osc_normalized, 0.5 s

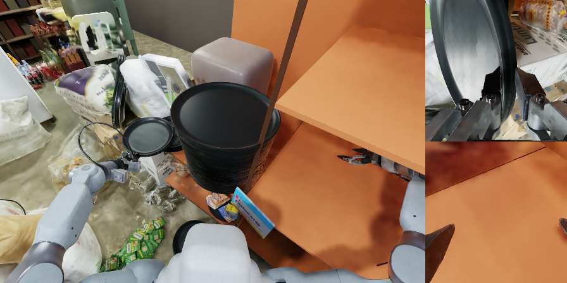R 537 -575 605, 69 42 -59, 49 -87 -5, 101. L 491 391 555, 81 -17 -55, -54 12 -83, 13. Camera -70 2 1305, 67 4 -74, 7 -100 1

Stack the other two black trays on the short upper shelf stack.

[0.000, 0.000, 0.000, 0.000, 0.000, 0.000, -1.00, 0.281, -0.188, 0.007, 0.008, 0.042, -0.084, 1.00]
